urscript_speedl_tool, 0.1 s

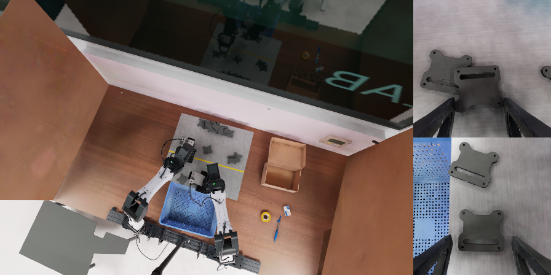R -58 1329 125, -50 86 13, 28 1 96, 63. L -117 1334 306, 18 81 55, 95 0 -31, 50. Camera 1475, -1 96 27, 100 1 0

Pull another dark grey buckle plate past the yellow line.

speedl(in_tool([0.064, 0.000, -0.112, 0.00, -0.02, 0.04]), a=5) # right
rq_move(81) # right
speedl(in_tool([0.042, -0.006, -0.102, 0.04, -0.08, 0.05]), a=5) # left
rq_move(232) # left
